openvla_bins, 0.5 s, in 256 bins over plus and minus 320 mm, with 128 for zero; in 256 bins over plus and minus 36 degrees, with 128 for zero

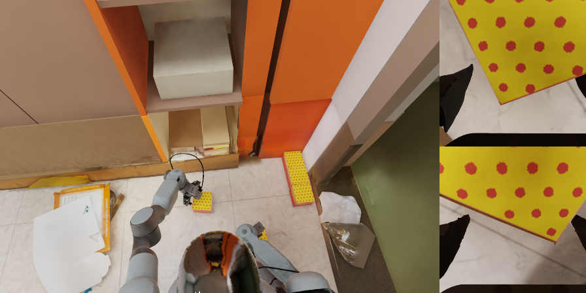R 149 520 1402, 12 47 88, 60 67 -44, 92. L -134 290 1539, 25 44 86, -48 83 -28, 92. Camera 1541, -2 -48 -88

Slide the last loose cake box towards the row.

142 123 140 129 139 118 255 137 147 124 123 119 98 255
